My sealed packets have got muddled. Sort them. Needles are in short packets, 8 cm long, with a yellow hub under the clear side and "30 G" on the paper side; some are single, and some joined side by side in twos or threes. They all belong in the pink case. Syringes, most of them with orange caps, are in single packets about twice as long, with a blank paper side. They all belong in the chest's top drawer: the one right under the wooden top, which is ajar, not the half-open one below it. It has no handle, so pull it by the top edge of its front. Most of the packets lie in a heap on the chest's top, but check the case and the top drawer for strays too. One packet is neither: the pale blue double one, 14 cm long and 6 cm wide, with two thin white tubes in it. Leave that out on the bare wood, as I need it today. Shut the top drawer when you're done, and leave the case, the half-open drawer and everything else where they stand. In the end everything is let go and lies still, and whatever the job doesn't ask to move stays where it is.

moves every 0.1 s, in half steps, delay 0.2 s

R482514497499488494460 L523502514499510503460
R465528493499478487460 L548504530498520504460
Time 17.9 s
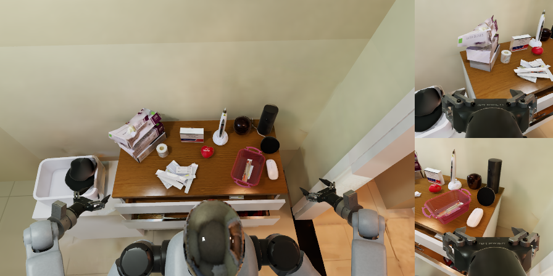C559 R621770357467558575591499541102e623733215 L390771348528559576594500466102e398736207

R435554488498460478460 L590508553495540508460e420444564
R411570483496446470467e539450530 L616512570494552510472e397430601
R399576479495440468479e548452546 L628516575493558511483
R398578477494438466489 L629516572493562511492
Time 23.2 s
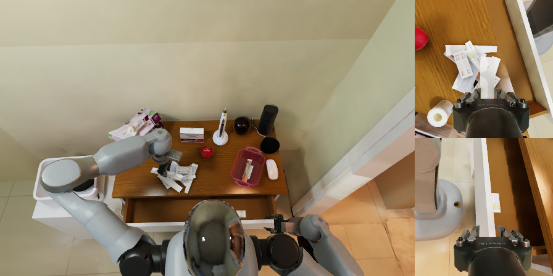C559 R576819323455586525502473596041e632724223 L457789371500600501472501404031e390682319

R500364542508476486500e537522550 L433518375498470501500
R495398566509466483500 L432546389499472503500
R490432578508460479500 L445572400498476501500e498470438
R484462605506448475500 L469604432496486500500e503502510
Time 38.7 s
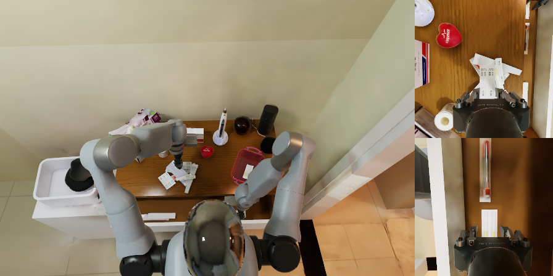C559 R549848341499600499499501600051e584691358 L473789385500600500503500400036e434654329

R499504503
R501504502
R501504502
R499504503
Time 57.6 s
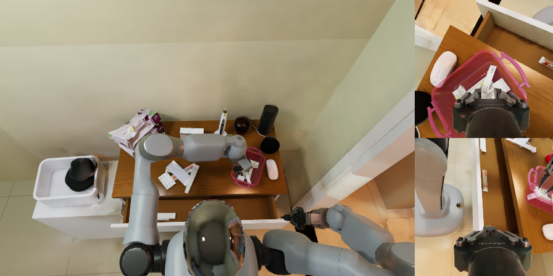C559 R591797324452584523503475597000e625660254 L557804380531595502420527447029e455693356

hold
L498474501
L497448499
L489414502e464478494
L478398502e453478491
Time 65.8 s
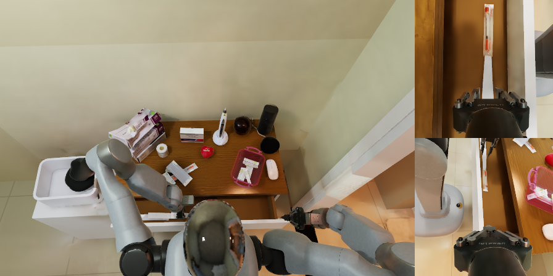C559 R591797324452584523503475597000e625660254 L478843339514599501503501400036e419691347

hold
hold
L500474500
L500448500
L502404499
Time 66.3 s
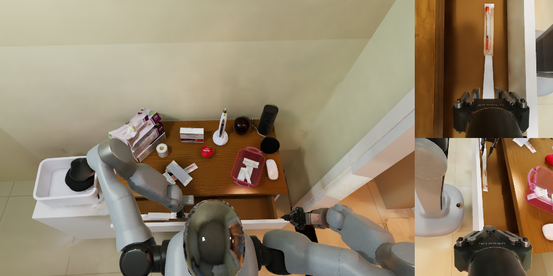C559 R591797324452584523503475597000e625660254 L477843339514599501503501400037e420688346

L501374495e495376426
L503360498e501364404
L500362496
L492372521501510502534
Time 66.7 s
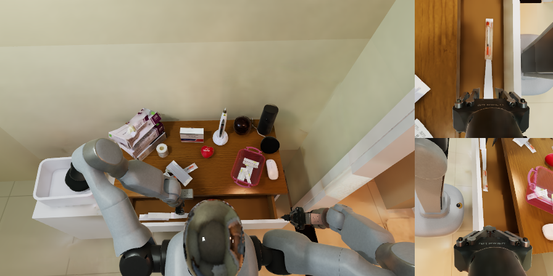C559 R591797324452584523503475597000e625660254 L478822339514599501503501400037e417671335

L489382548503518501534e512414400
L479418598506536506524e536446451
L466450627507556512507
L467470643506556510500
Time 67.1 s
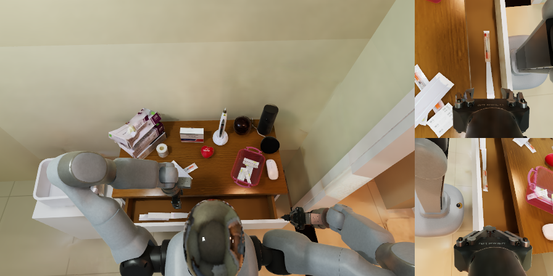C559 R591797324452584523503475597000e625660254 L476798345513599499491500400067e418652317

L465476644505554509500
L467480636505550509500e507532547
L470480625505548509500e497538546
L484486591505534504500
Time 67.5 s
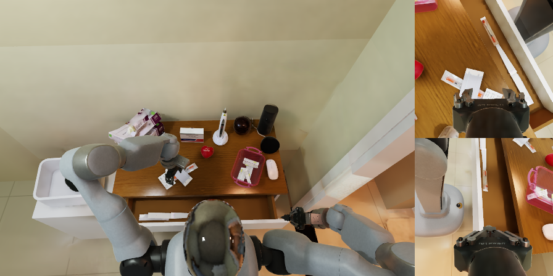C559 R591797324452584523503475597000e625660254 L469791371505600498449501414070e425652321

L489490564504520502500
L495496526501510502500
L499498510
hold
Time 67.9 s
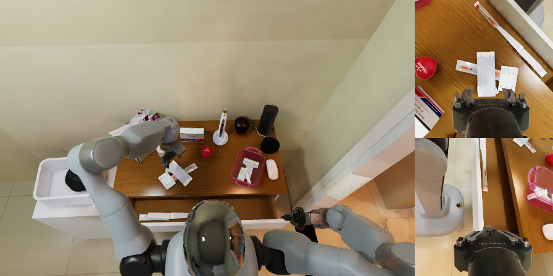C559 R591797324452584523503475597000e625660254 L465789387501600500432501427070e425656327

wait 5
L507522491504500507500
L516544484511498514500
L517570474510500513500
L510582478506500510500e503544545
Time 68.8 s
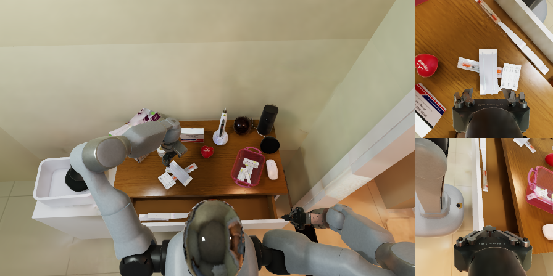C559 R591797324452584523503475597000e625660254 L466791388497600504432501427070e427657329

L498568485501500506500e482550541
L502546492
L499522503500500500494
L498512501500498500494
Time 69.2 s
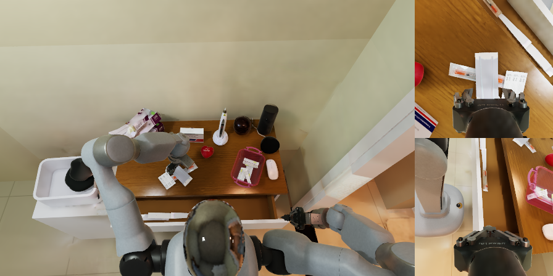C559 R591797324452584523503475597000e625660254 L468805385491599508432500427070e430663335

L498504504503498501488e481514504
L498502501500500500488e481512504
L502502496499500498488
L500500500500500500488
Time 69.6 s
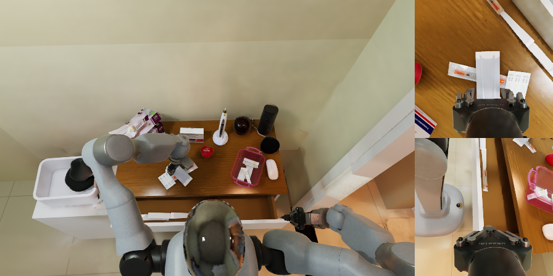C559 R591797324452584523503475597000e625660254 L467807386491599509432500427060e428665337

L500500500500500500488
L497500499500500500494
L497500499500500500494
L497476499500500500494
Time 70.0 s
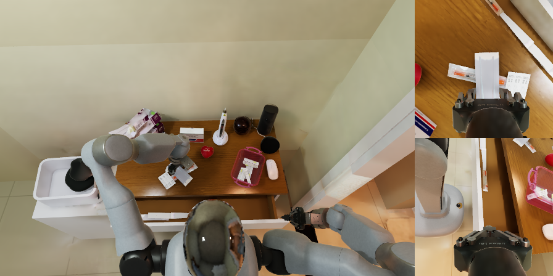C559 R591797324452584523503475597000e625660254 L468807385491599508432500427056e428666337

L500454500500500500504
L502444503
L503446501e476486475
L503468501e478496487
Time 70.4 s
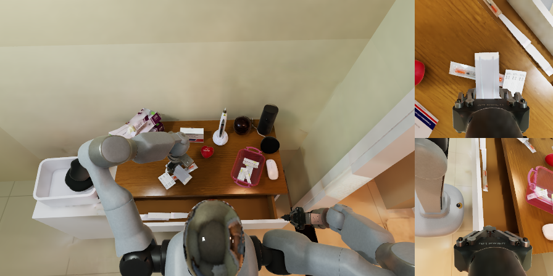C559 R591797324452584523503475597000e625660254 L467801385491599508432500427056e426663335

L504490502
hold
hold
L527500498496506498500
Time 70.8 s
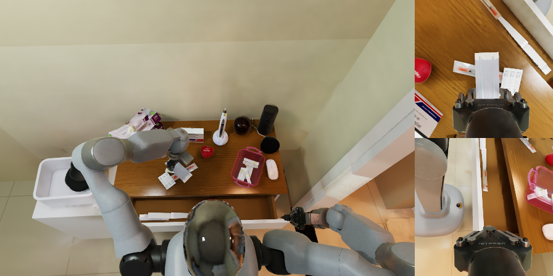C559 R591797324452584523503475597000e625660254 L467796385491599508432500427056e424662332

L552498497495514496500
L597496498490526492500
L626496497485534490500e538540547
L640496500486536488500e540554555
L641496502486536488500
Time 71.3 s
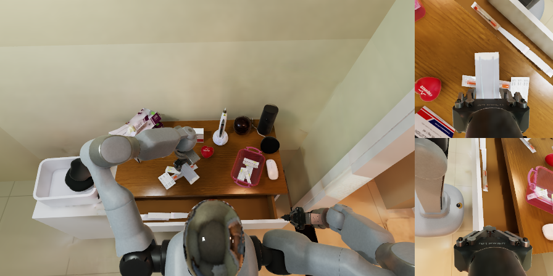C559 R591797324452584523503475597000e625660254 L481796384496600503422499437056e430664336

L620506503487532489500
L603518504489526490500e540568548
L557548506494512494500e511578542
L532568502
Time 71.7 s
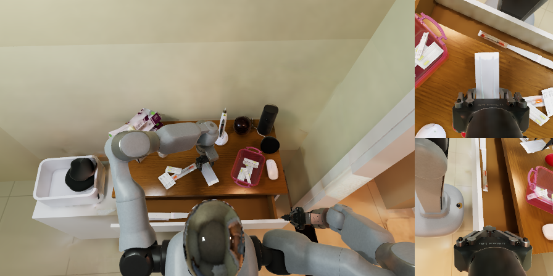C559 R591797324452584523503475597000e625660254 L507797383503600492409499459056e440674346

L509562499500500500518
L502546499500500500518e491548517
L498522501500500500514e486536511
L502508499
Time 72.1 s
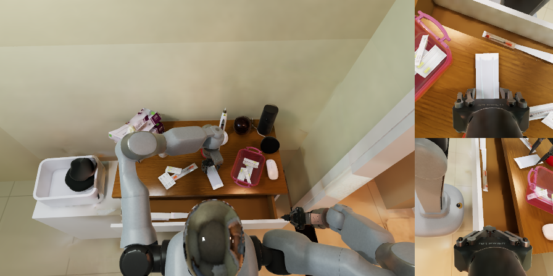C559 R591797324452584523503475597000e625660254 L513808383504600491407500462064e442685352

L505498501
hold
hold
hold
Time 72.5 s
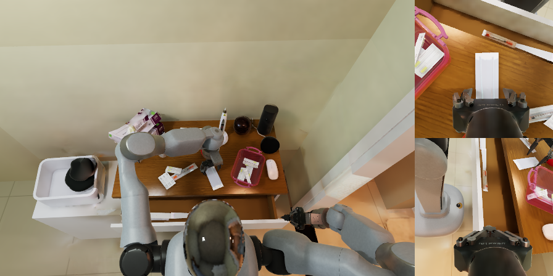C559 R591797324452584523503475597000e625660254 L513810383504599491407500462073e440689353

L500472500
L500444500
L487424505
L468420505e451478480
L450446506501478502494e441486479
L448474506504458502494
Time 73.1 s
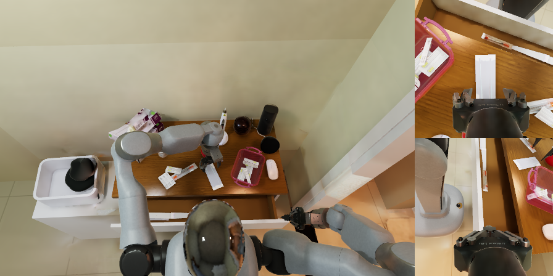C559 R591797324452584523503475597000e625660254 L511799383504599491407500462073e437684351

L407490504503442505488
L374492507503434505488
L355494510504428507488
L360496507504430507491
